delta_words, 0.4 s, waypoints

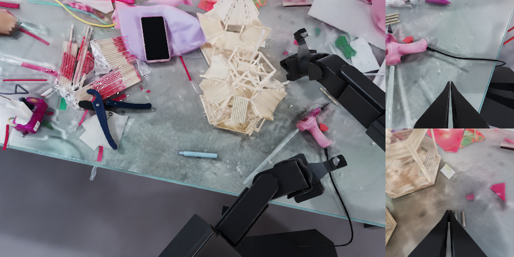R 332 675 565, -35 69 64, 88 2 47, 3. L 340 668 184, 64 74 23, 31 2 -95, 2. Camera 699, 5 90 43, 100 -5 0

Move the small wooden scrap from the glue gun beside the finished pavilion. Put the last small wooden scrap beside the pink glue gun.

R left 2 down 10 near 4 tipnear 1 tipright 1 close 3 L right 5 down 16 near 5 tipnear 1 close 2
